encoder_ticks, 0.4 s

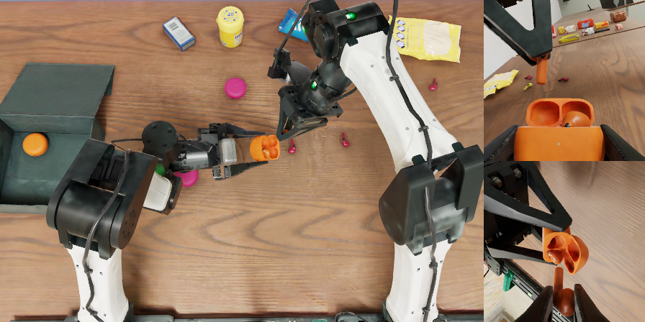R joints 18 122 117 -93 -30 -9, 337 -52 178, -28 43 -86, 33 -79 -51, 14. L joints -16 121 39 82 68 15, 325 -8 127, 10 -100 0, -96 -9 -25, 49. Camera 31 31 906, 33 -1 -94, -1 -100 1
2253,3439,3374,995,1710,1951,14,1863,3430,2487,2985,2820,2215,49

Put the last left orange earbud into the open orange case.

2255,3433,3343,1013,1694,1940,9,1865,3431,2487,2987,2817,2215,38
